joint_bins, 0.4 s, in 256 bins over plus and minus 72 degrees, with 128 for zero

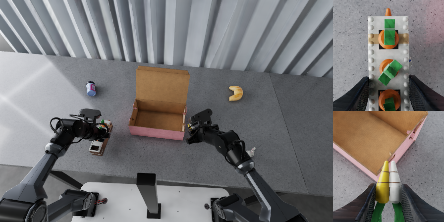R joints 24 65 -51 6 42 -11, 271 -156 141, 55 35 -76, 52 -85 -1, 29. L joints -5 71 -50 -3 55 1, 258 259 90, 36 -6 -93, -12 -99 2, 46. Camera -100 -31 834, 56 -1 -83, 3 -100 3

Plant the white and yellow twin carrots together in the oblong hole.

127 128 128 129 128 127 58 109 142 115 156 138 48 0
